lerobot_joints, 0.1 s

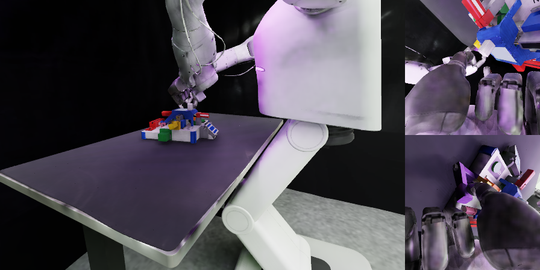R joints 88 -26 -13 54 -88 31 12, 530 -113 91, -39 18 -90, -91 -23 35, 19, tips -37 -81 197, -34 -107 196, -18 -75 99, 1 -78 90, 19 -87 80. L joints 105 -45 -41 112 -57 -38 -23, 443 36 163, 16 -69 -70, 97 24 -2, 34, tips -46 74 198, -43 118 198, -17 75 101, 3 76 93, 21 82 84. Camera -30 775 243, 47 -85 -26, -88 -48 0
{"right_j1.pos": 87.6, "right_j2.pos": -25.6, "right_j3.pos": -12.9, "right_j4.pos": 53.9, "right_j5.pos": -87.9, "right_j6.pos": 31.0, "right_j7.pos": 12.1, "right_grip.pos": 21, "right_thumb_x.pos": -36.8, "right_thumb_y.pos": -81.2, "right_thumb_z.pos": 196.6, "right_index_x.pos": -34.4, "right_index_y.pos": -107.2, "right_index_z.pos": 195.9, "right_middle_x.pos": -17.5, "right_middle_y.pos": -74.6, "right_middle_z.pos": 98.9, "right_ring_x.pos": 1.1, "right_ring_y.pos": -78.3, "right_ring_z.pos": 90.5, "right_little_x.pos": 19.4, "right_little_y.pos": -86.6, "right_little_z.pos": 80.0, "left_j1.pos": 104.6, "left_j2.pos": -45.4, "left_j3.pos": -41.5, "left_j4.pos": 112.0, "left_j5.pos": -56.6, "left_j6.pos": -38.2, "left_j7.pos": -23.1, "left_grip.pos": 36, "left_thumb_x.pos": -45.6, "left_thumb_y.pos": 74.4, "left_thumb_z.pos": 197.7, "left_index_x.pos": -43.5, "left_index_y.pos": 117.6, "left_index_z.pos": 198.4, "left_middle_x.pos": -16.6, "left_middle_y.pos": 74.8, "left_middle_z.pos": 100.8, "left_ring_x.pos": 2.7, "left_ring_y.pos": 75.8, "left_ring_z.pos": 92.7, "left_little_x.pos": 20.6, "left_little_y.pos": 82.5, "left_little_z.pos": 84.2}

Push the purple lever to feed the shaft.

{"right_j1.pos": 87.6, "right_j2.pos": -23.7, "right_j3.pos": -13.2, "right_j4.pos": 50.8, "right_j5.pos": -88.4, "right_j6.pos": 31.5, "right_j7.pos": 13.5, "right_grip.pos": 15, "right_thumb_x.pos": -36.8, "right_thumb_y.pos": -81.1, "right_thumb_z.pos": 196.7, "right_index_x.pos": -34.3, "right_index_y.pos": -107.1, "right_index_z.pos": 195.9, "right_middle_x.pos": -17.5, "right_middle_y.pos": -74.6, "right_middle_z.pos": 98.9, "right_ring_x.pos": 1.1, "right_ring_y.pos": -78.3, "right_ring_z.pos": 90.5, "right_little_x.pos": 19.4, "right_little_y.pos": -86.7, "right_little_z.pos": 80.0, "left_j1.pos": 104.6, "left_j2.pos": -45.4, "left_j3.pos": -41.5, "left_j4.pos": 112.0, "left_j5.pos": -56.6, "left_j6.pos": -38.2, "left_j7.pos": -23.1, "left_grip.pos": 39, "left_thumb_x.pos": -45.4, "left_thumb_y.pos": 74.9, "left_thumb_z.pos": 197.6, "left_index_x.pos": -43.2, "left_index_y.pos": 116.9, "left_index_z.pos": 198.2, "left_middle_x.pos": -16.6, "left_middle_y.pos": 74.8, "left_middle_z.pos": 100.7, "left_ring_x.pos": 2.8, "left_ring_y.pos": 75.7, "left_ring_z.pos": 92.8, "left_little_x.pos": 20.6, "left_little_y.pos": 82.5, "left_little_z.pos": 84.2}
